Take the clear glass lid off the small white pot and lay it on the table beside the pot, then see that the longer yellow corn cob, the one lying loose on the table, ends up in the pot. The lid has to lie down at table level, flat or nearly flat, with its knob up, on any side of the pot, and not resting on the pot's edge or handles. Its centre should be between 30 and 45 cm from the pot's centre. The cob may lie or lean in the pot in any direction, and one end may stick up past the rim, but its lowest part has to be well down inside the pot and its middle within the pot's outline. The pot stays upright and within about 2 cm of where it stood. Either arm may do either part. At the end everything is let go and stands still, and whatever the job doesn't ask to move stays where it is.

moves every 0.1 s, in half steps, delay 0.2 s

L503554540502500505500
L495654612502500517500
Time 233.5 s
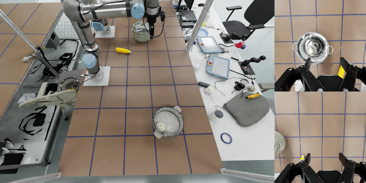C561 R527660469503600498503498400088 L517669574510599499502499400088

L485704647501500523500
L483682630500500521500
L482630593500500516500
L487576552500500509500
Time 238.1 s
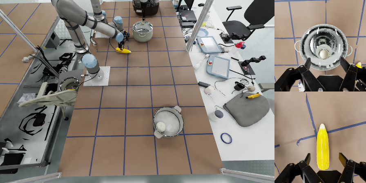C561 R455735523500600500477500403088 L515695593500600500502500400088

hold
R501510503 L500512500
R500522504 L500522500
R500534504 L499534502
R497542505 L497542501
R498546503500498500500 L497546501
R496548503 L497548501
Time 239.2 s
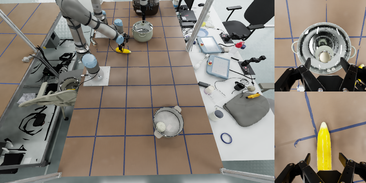C561 R455743524500600500478500402088 L515703593500600500502500400088

R500526500499498502460 L500526500500500500460
R500518500 L500518500
R500510500500500500460 L500510500500500500460
R500506500500500500460 L500506500500500500460
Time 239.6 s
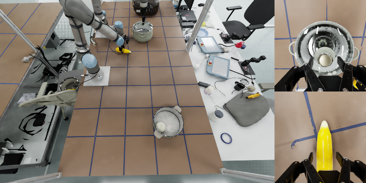C561 R455747524500600500479500402060 L515707593500600500502500400060

R498504499500500500460 L500504500500500500460
R498504499500500500460 L498504499500500500460
R498492499500500500460 L498498499500500500460
R498480499499500502460 L498492499499500502460
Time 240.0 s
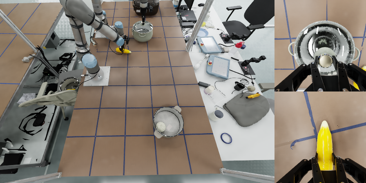C561 R455748524500600500479500402042 L515707593500600500502500400046

R513450514499500502460 L500474504499500502460
R526424531 L504456509
R550404558 L518434529
R566394578 L534418546
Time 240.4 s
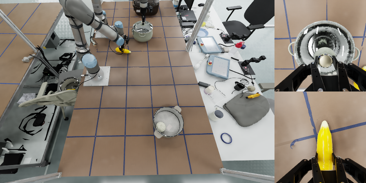C561 R455746524500600500479500402042 L515707593500600500502500400046

R578390594 L548410570
R586390605 L561406589
R590394610 L569404602
R593396613 L574404610
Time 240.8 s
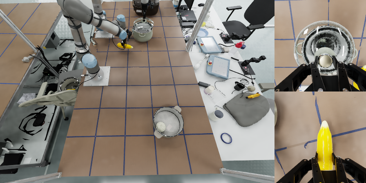C561 R463733533499600500479500402042 L519697599500600500502500400046

R593396613 L577404613
R594396614 L577404616
R594398614 L579404617
R594398614 L579404617
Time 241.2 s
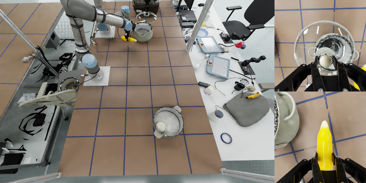C561 R475721547499600500479500402042 L528686612500600500502500400046

R583410599 L569416602
R570422585 L561428589
R548446558 L541450562
R530464537 L526468540
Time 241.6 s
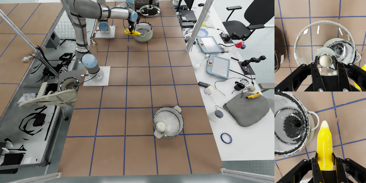C561 R485710560499600500479500402042 L537675625500600500502500400046

R516480520 L513482521
R508488511 L508490511
R503494506 L504494505
R503496504 L502498501
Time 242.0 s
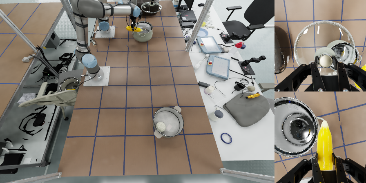C561 R489706564499600500479500402042 L540672630500600500502500400046

R501496503
hold
hold
hold
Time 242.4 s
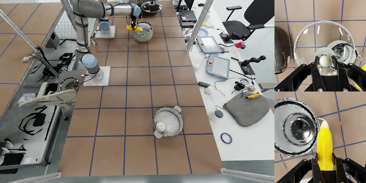C561 R489705564500600500479500402042 L540671630500600500502500400046

hold
hold
hold
hold
hold
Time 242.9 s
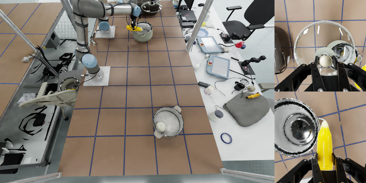C561 R489705564499600500479500402042 L540672630500600500502500400046

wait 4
R506500506 L505508507
R511500513 L510518515
R517502519 L513526521
R521504523 L516534525
R522504526 L517538528
R523504529 L517540528
R523504529 L517542528
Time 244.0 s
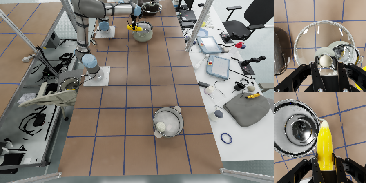C561 R491705566500600500479500402042 L542674632500600500502500400046

R523504529 L517540528
R523506529 L517540528
R523506529 L517542528
R523506529 L517542528
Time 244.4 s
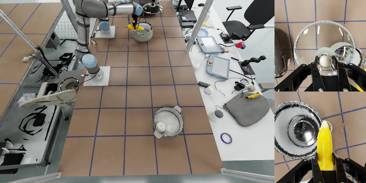C561 R494706570500600500479500402042 L544678635500600500502500400046

R521506528 L517542528
R523506529 L517542528
R523506529 L517542528
R523506529 L517542528
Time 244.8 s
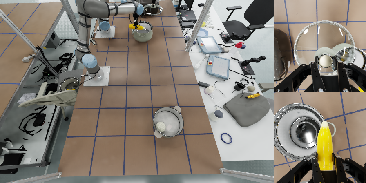C561 R496706573500600500479500402042 L546683638500600500502500400046

R521506528 L515542527
R521506528 L515542527
R523506529 L515542527
R523508529 L517544528
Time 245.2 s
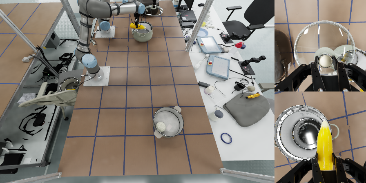C561 R499706576500600500479500402042 L548687641500600500502500400046

R524508527 L515542527
R524508527 L515542527
R523508529 L515542527
R523508529 L515544527
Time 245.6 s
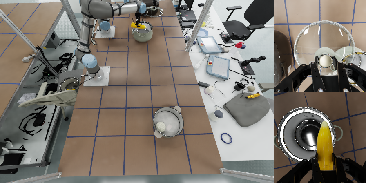C561 R502707579500600500479500402042 L550692644500600500502500400046

R521508528 L516542525
R521508528 L516544525
R521508528 L516544525
R523508529 L515544527
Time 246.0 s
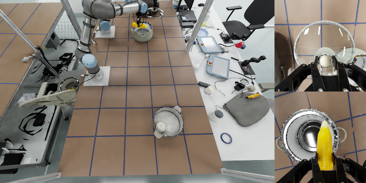C561 R504708583500600500479500402042 L552696646500600500502500400046

R521510528 L515544527
R524510527 L513544526
R522512526 L514544524
R523512529 L514546524
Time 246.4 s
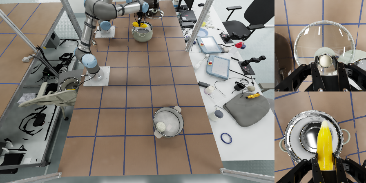C561 R507708586500600500479500402042 L554701649500600500502500400046

R522512526 L514544524
R521514528 L514544524
R522514526 L514544524
R520516525 L514546524
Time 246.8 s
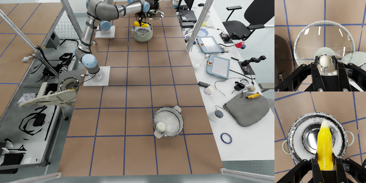C561 R510709589500600500479500402042 L555706652500600500502500400046

R520516525 L514544524
R516522520 L514544524
R512528516 L514544524
R509532512 L514544524
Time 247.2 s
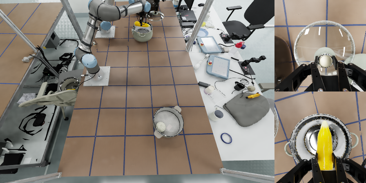C561 R512711592500600500479500402042 L557711654500600500502500400046

R506534510 L514542524
R505536507 L512544523
R503536504 L512544523
R501540503 L512546523
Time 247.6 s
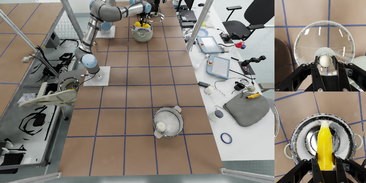C561 R513714593500600500479500402042 L558715657500600500502500400046

R500540500 L513544521
R500540500 L512546520
R500540500 L512546520
R500542500 L512548520
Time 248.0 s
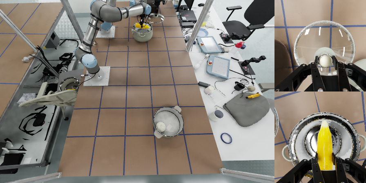C561 R513718593500600500479500402042 L560720659500600500502500400046

R500540500 L510546519
R500542500 L511548517
R500542500 L509548517
R500542500 L507550516
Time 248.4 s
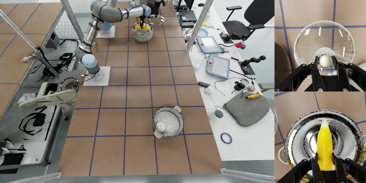C561 R513722594500600500479500402042 L561725661500600500502500400046

R500540500 L508548514
R500540500 L505550512
R500540500 L504550509
R500540500 L502550508
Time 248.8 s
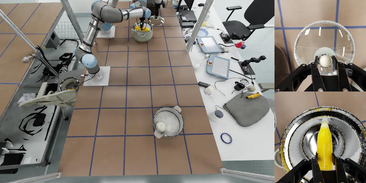C561 R513727594500600500479500402042 L562731662500600500502500400046

R498540499 L502550505
R499540497 L500546504
R499538497 L498540503
R501534498 L498530503500500500540
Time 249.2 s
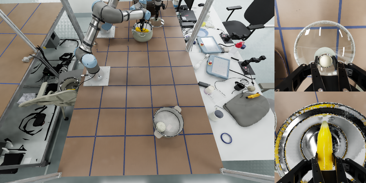C561 R513731594500600500479500402042 L563736663500600500502500400046

R501528498 L496520503500500500540
R500522500500500500540 L498514503500500500540
R500516500500500500540 L496508503500500500540
R500510500500500500540 L496508503500500500536
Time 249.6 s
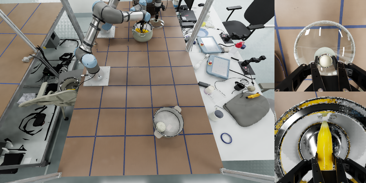C561 R513734594500600500479500402042 L563739663500600500502500400051

R501508498500500500540 L497506501499500502521
R501494498500500500539 L497494501499500502507
R501480498500500500525 L499480502
R501444498500500500511 L499442502
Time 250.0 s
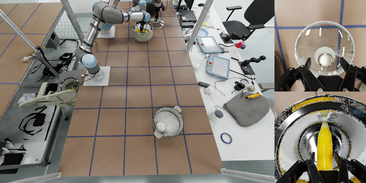C561 R513735594500600500479500402077 L563739663500600500502500400087

R500406500500500500505 L502406501
R502364501 L502364501
R502336501 L502338501
R500344500 L502346501
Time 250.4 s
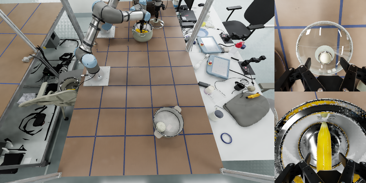C561 R513729593500600500479500402087 L562733663499600499502499400087

R500358500 L502360501
R499398502 L500400500
R499432502 L500434500
R499458502 L500460500
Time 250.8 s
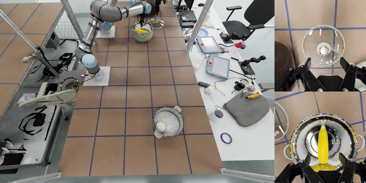C561 R513713593500600500479500402087 L563718663499600499502499400087

R499476502 L501476498
R499484502 L503486499
R500488500 L503490499
R500494500 L503494499
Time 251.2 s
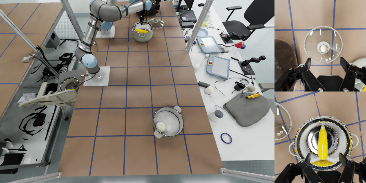C561 R513707593500600500479500402087 L562712663499600499502499400087

L500498500
hold
hold
R500504500 L500504500
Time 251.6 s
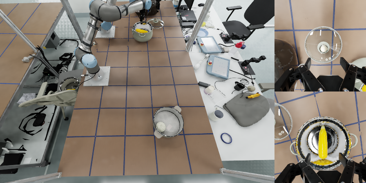C561 R513706593500600500479500402087 L563710663500600500502500400087

R500504500 L500504500
R500504500 L500504500
L498504499
L498504499
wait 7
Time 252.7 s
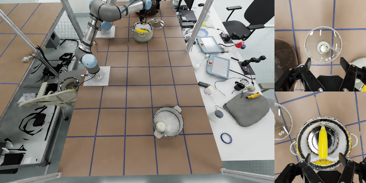C561 R513706594500600500479500402087 L563711663500600500502500400087

hold
hold
hold
hold
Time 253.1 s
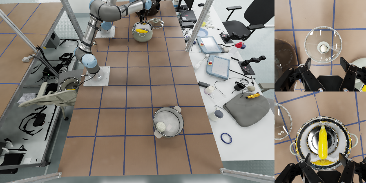C561 R513707593500600500479500402087 L563711663500600500502500400087

hold
hold
hold
hold
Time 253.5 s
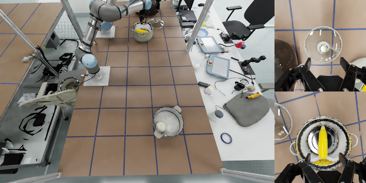C561 R513706594500600500479500402087 L563711663500600500502500400087

hold
hold
hold
hold
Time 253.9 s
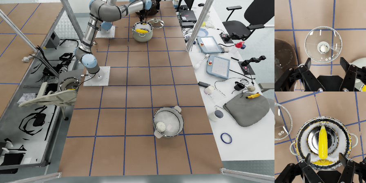C561 R513706594500600500479500402087 L563711663500600500502500400087

done
